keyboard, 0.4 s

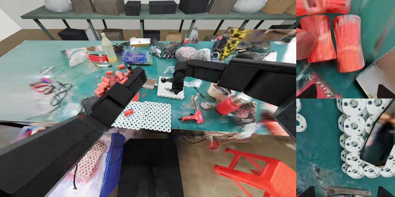R 203 478 353, 18 98 -4, 22 0 97, 57. L -102 518 468, -18 90 40, 80 -10 59, 58. Base. Camera 598, 0 86 50, 100 0 0

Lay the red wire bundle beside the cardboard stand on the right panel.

L> a1 f6 w3 q3
